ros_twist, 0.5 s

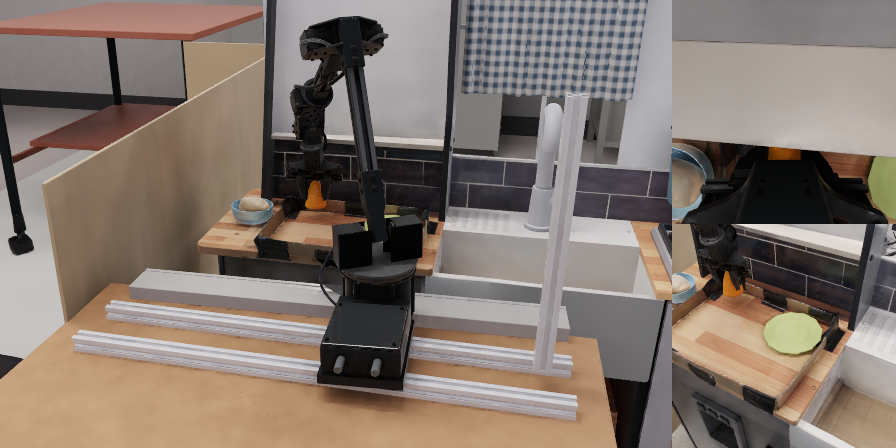R 361 162 49, 23 0 -97, 5 -100 1, 28. Camera -806 -104 483, 91 18 -38, 19 -98 0

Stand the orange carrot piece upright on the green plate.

twist: {linear: {x: 0.000, y: -0.001, z: -0.001}, angular: {x: 0.00, y: 0.00, z: -0.01}}
gripper: {position: 0.014}
